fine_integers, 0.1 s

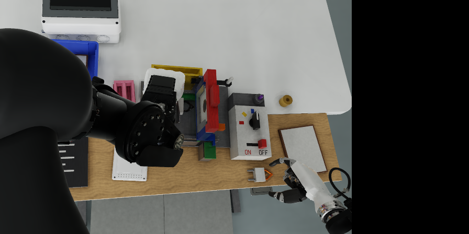R 213 -174 45, 13 85 -50, 99 -14 2, 65, tips -116 102 153, -126 184 162, -106 114 121, -122 112 104, -143 110 95. L 376 81 145, -16 -53 -83, 99 -11 -12, 36, tips 48 108 187, 51 179 197, 52 125 145, 71 129 131, 93 133 126. Camera 153 203 774, 29 -17 -94, -4 -98 17
21331,-17379,4488,-17105,-15057,-10093,6452,-11574,10205,15269,-12594,18353,16181,-10630,11406,12104,-12210,11214,10424,-14346,11011,9538,37553,8065,14534,20202,18783,-7226,3572,4777,10822,18680,5112,17910,19737,5231,12469,14455,7056,12947,13119,9273,13317,12575

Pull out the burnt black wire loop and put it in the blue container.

21328,-17370,4492,-17103,-15055,-10094,6823,-11556,10259,15270,-12595,18272,16209,-10630,11406,12104,-12204,11215,10415,-14345,11011,9536,37665,8171,14562,20159,18801,-7165,0,4774,10802,18680,5112,17919,19737,5231,12469,14455,7056,12947,13119,9273,13317,12575
